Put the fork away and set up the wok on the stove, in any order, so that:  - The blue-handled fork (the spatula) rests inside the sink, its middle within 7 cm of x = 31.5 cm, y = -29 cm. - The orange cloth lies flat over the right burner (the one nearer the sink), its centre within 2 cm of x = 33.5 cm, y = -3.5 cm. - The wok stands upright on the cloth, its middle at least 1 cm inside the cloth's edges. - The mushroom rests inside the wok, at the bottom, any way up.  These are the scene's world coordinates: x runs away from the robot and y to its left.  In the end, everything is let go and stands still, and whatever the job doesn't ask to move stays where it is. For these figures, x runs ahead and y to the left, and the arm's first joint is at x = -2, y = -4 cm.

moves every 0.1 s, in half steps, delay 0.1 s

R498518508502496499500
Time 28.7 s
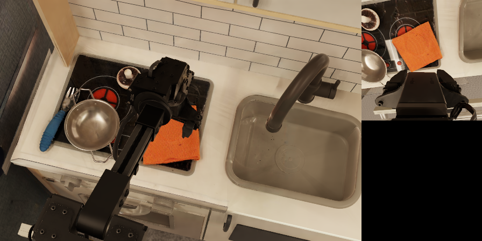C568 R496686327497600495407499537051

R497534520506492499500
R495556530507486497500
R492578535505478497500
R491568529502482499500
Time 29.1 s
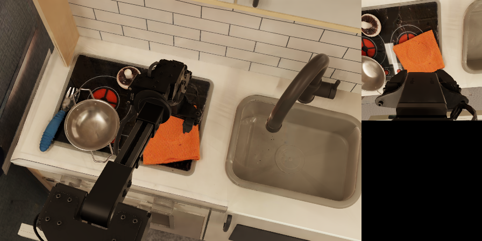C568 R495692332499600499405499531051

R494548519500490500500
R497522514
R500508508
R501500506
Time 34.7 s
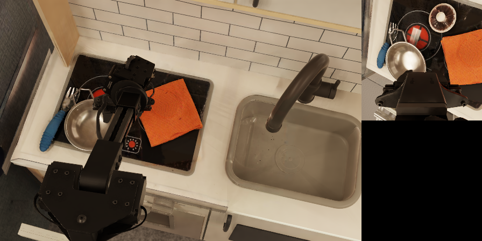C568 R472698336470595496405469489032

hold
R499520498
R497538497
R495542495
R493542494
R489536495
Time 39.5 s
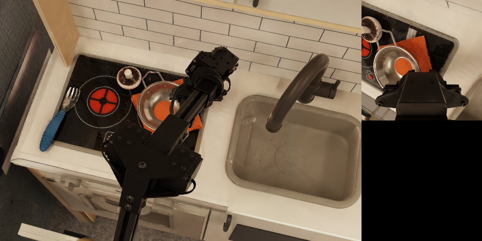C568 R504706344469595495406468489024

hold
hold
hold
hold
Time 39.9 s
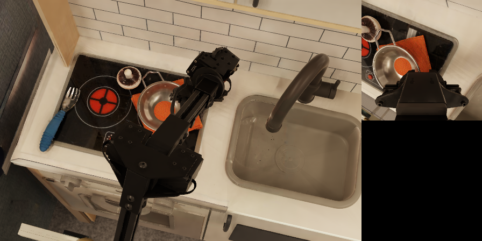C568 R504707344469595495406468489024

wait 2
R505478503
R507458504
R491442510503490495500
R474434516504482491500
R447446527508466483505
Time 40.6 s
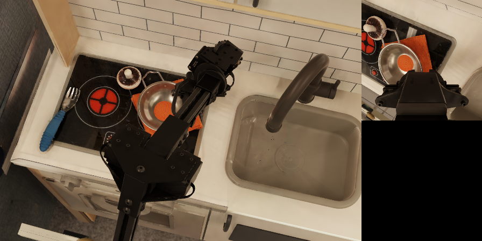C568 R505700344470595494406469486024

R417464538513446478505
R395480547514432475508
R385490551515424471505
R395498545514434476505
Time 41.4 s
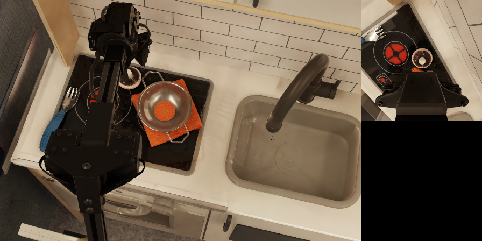C568 R478694357499600499430499429035

R489504504
R491498502
R491498502
R491498502
R491498502
R495498503
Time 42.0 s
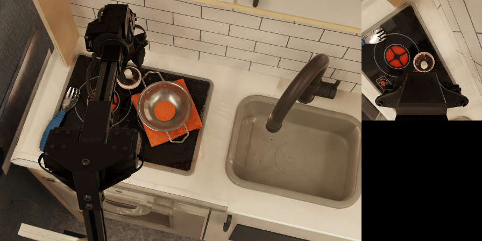C568 R476696357499600498431498428035

hold
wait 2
R498514500
R500532500
R503536497
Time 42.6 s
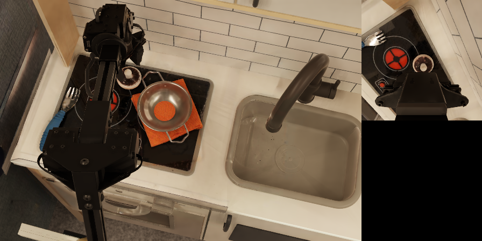C568 R476697359499600501432500427035

R502536492
R501534494
R501532494
R501520494496500499465
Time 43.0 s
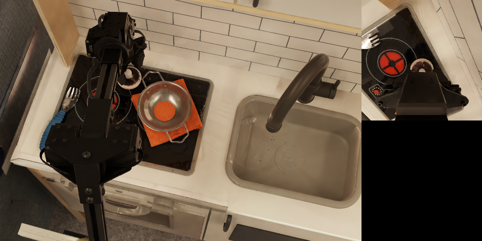C568 R476703359499600502432501427035

R501510494496500499465
R501504494498500500480
R503504495498500500489
R501504496498500500489
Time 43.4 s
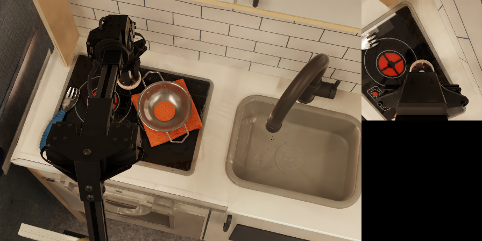C568 R476704359499600501432500427013

R501504496498500500489
R501488496
R503472497
R500450498
R501432502
R501436504
R501450504
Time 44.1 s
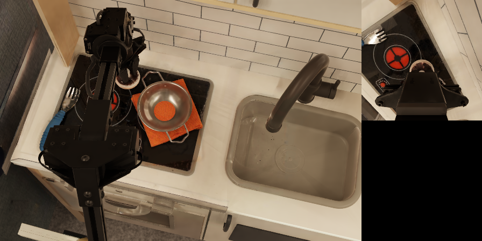C568 R476698357499600497432498427013

R501472502
R501486504
R501494502
R501492502
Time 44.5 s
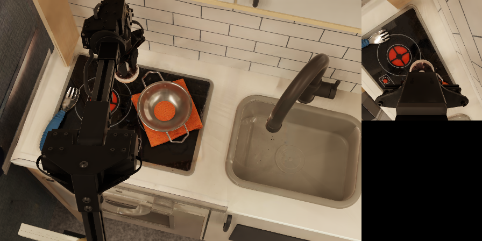C568 R476694358500600498432498427013

R503492503
R501492502
R502494500
R502496500
hold
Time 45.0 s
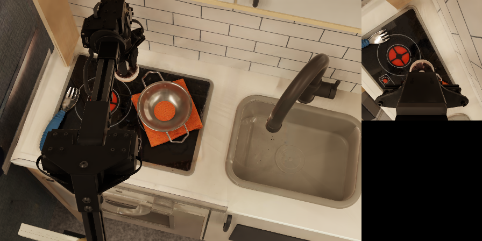C568 R476693358500600498432498427013

hold
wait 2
R516500483
R534500469
R560500444
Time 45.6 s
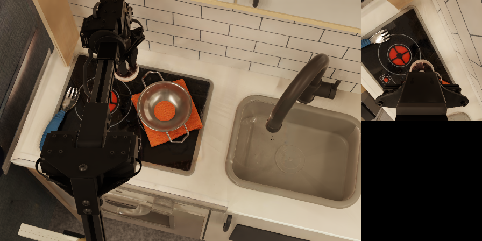C568 R476692357500600499432499427013

R589502428
R580512438500506500490
R562522455502506500490
R535536473
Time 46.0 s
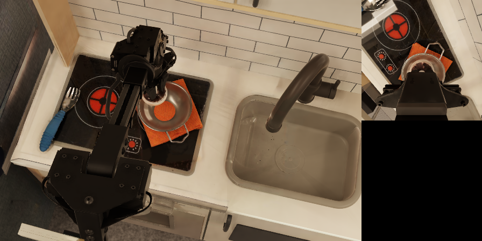C568 R490694345500600499432499427013

R518544484
R508542492
R504542493
R503528497498500500519
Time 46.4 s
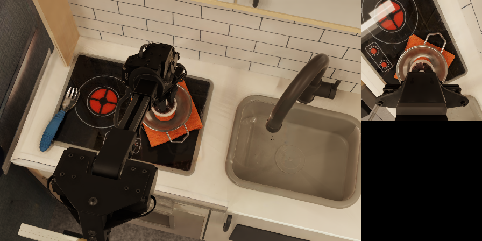C568 R493700343500600501432501427013

R503514497498502500519
R503506497498502500514
R502506499
R503506497
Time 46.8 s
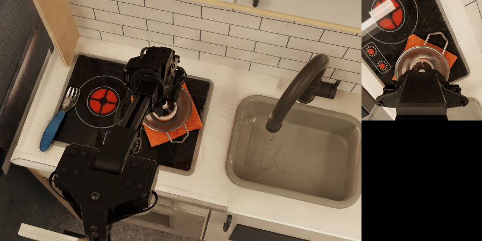C568 R493701343500600500432500427030

R501508496
R501504496
R502502499
hold
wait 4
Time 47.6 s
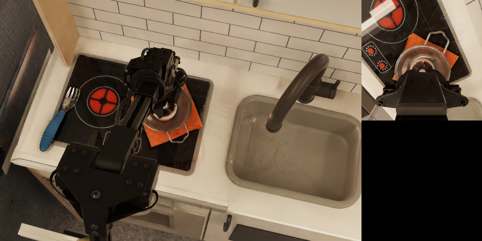C568 R493702342500600500431500427030

R498478501
R500456500
R482454498500512500500
R463456500504526499500
R421476494504550499500
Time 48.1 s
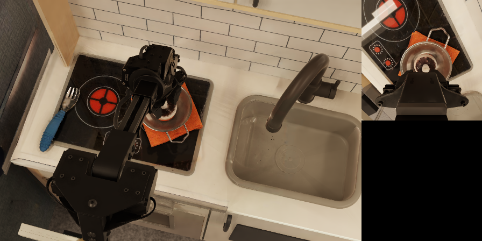C568 R492698341500600498425498433030

R386496486502568500500
R367506481500570500506
R363506481502572500506
R363504481502572500506
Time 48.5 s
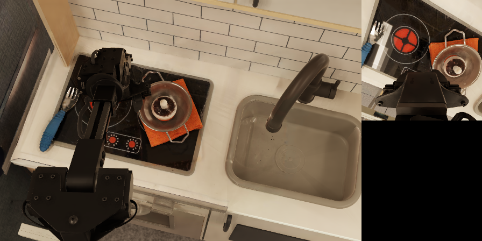C568 R472697339500600499401500484034

R365506479502572500500
R387508482502558500500
R405510484500544500500
R435516489500522500500
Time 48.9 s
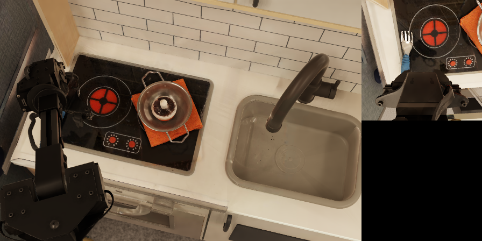C568 R450698335500600500407500537038

R455522492
R474512498
R486502499
R492498500
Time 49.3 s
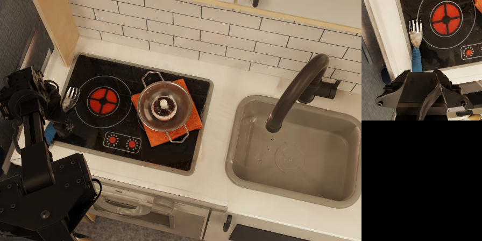C568 R443702333501600499409501542038

R493496503
R492496500
R494496501
R493496503
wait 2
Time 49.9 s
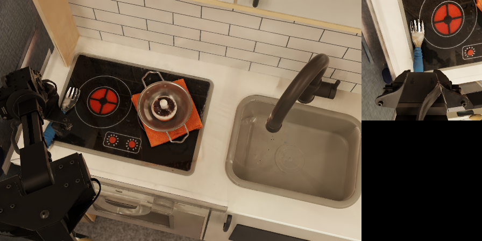C568 R443701333500600499409501542038

hold
hold
R500518502500496500500
R500538502500492500500
R500546500498492500500
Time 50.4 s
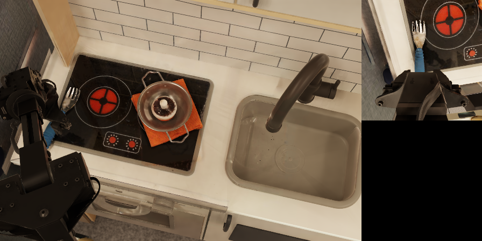C568 R442702334500600500409500542038

R500544498496492499500
R500538498
R501534496
R501522494498498500462
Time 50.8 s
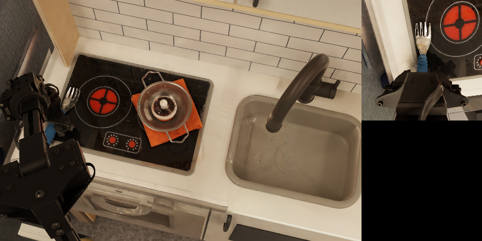C568 R441710336500600501408499539038

R501510494498498500462
R501504496500498500477
R501504496500498500481
R503504497498498500481
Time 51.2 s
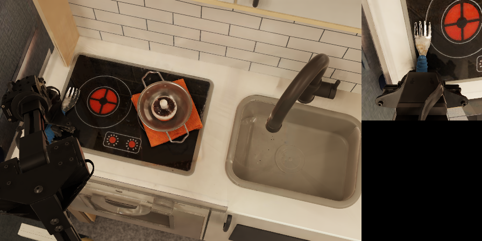C568 R442711336500600500408500539020

R501504496500498500481
R501480496
R503454497
R505444497
R505440503
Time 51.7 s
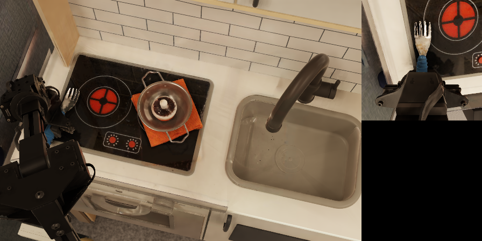C568 R442708334501600499408501538020

R506464501
R503480507
R503490505
R501492504
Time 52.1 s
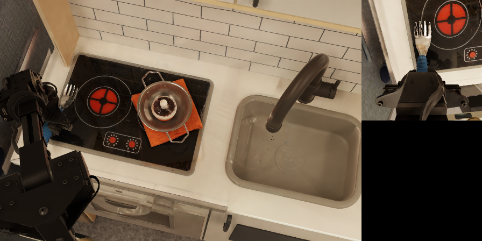C568 R442703333501600499407501537020

R501492504
R503494505
R501496504
hold
hold
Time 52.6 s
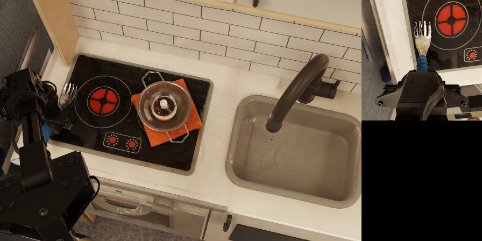C568 R442702333501600499407501537020

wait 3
R522488493500512500490
R544478488500524500490
R585470481500546500490
R616472467498564500490
R636484464500576500490
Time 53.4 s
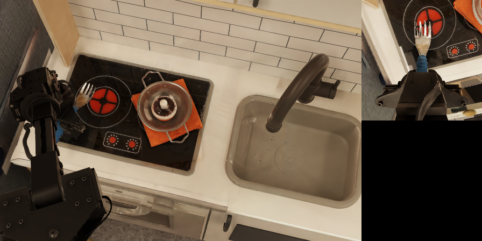C568 R452697331500600500416500554020

R642494461500580500490
R643506457498580500490
R644508462500582498490
R645510458500582500490
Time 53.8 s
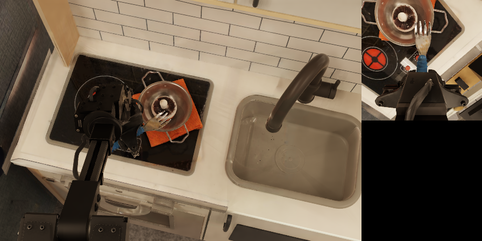C568 R480696324501600499455502589020

R643508457500580500490
R644510453500582500490
R642512455502582500490
R645516460500586500490
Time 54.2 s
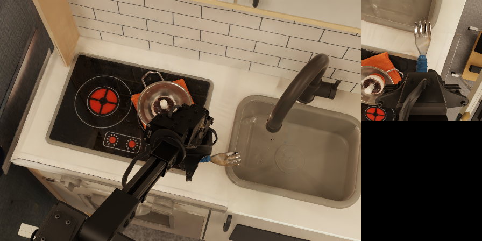C568 R507697316501600498507502600020

R645520468500586500490
R640536491500558502490
R632550514500530502490
R613566536497514503490
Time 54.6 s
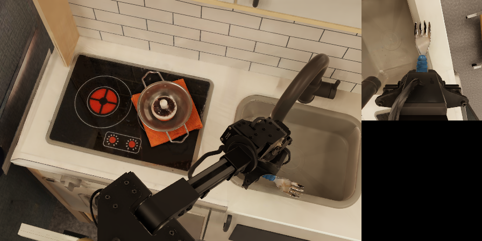C568 R535700315503600500550499586020

R598576547497506503490
R558592532497502505490
R528600513
R510584500
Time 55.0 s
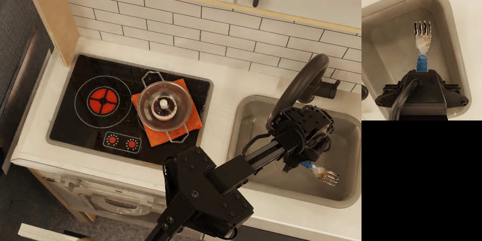C568 R551711323502600499554499584020

R503564497
R501548496
R500540498
R502526499500502500514
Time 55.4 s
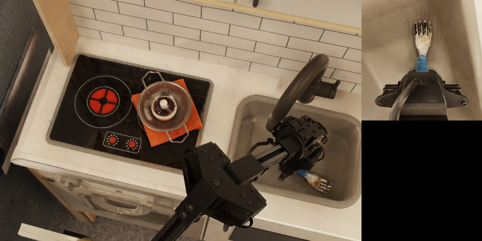C568 R552725323500600498554502584020

R499514496500502500514
R502506499500502500511
R501506496
R503504497
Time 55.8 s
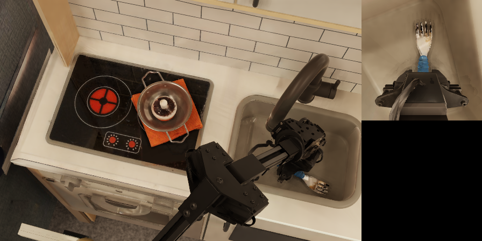C568 R552727323500600498554501584033

R500504498
R501504496
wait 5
R500482500
R500462502
R500426502
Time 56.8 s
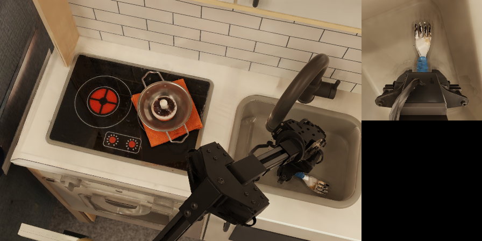C568 R552727322499600497554503584033

R501396502
R502378500503500497506
R503372497503500495506
R504378493505500495512
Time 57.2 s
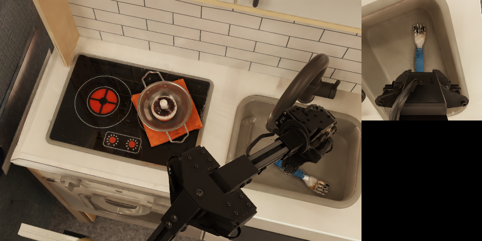C568 R551708322498600496555504584037

R501388488503500497509
R500418490502500499508
R503442495
R500472500
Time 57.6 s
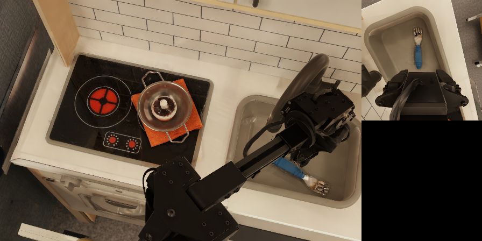C568 R552690320499600498556502583049

R500488500
R498494500
R498494500
R498494500
R498496500
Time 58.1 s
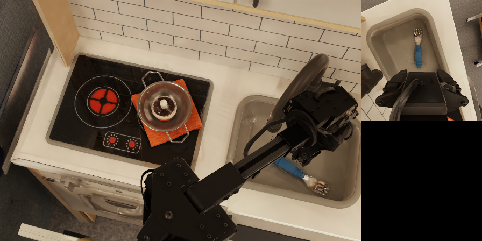C568 R552688320500600498556502583050

hold
hold
hold
hold
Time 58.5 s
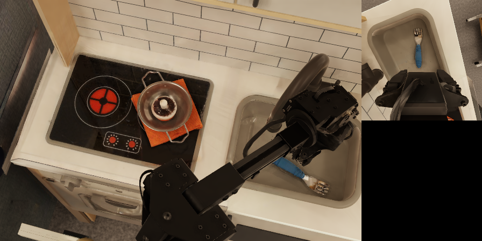C568 R552687320500600498556501583050

hold
hold
hold
hold
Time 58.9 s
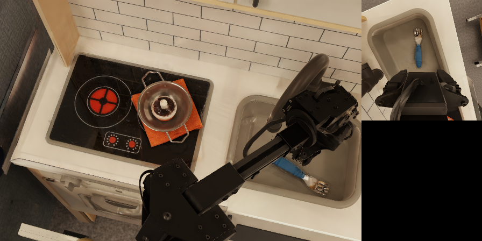C568 R552687320500600498555501583050

hold
hold
hold
hold
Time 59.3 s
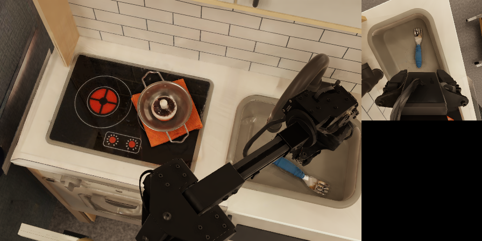C568 R552687320500600498555501583050

hold
hold
hold
hold
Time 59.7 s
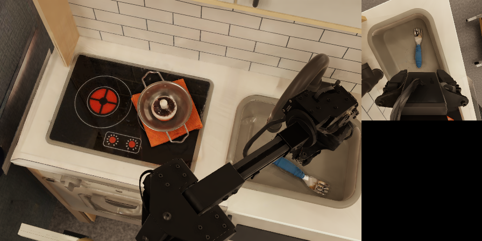C568 R552687320500600498555501583050

done
